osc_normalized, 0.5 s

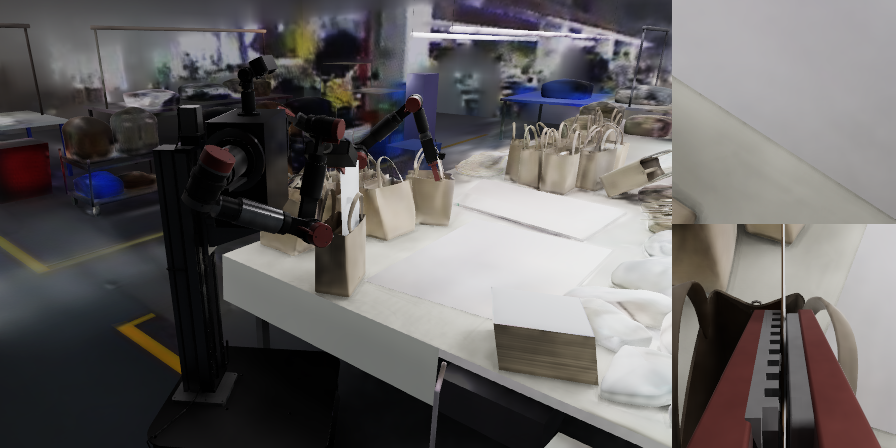R 259 126 434, 21 76 -61, 97 -22 7, 2. L 595 468 339, 32 -2 -95, -2 -100 2, 70. Camera 397 -1435 821, -9 93 -34, 99 10 0

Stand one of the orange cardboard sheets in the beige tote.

[0.017, -0.125, -0.534, 0.087, -0.003, 0.010, 1.00, 0.000, 0.000, 0.000, 0.000, 0.000, 0.000, -1.00]
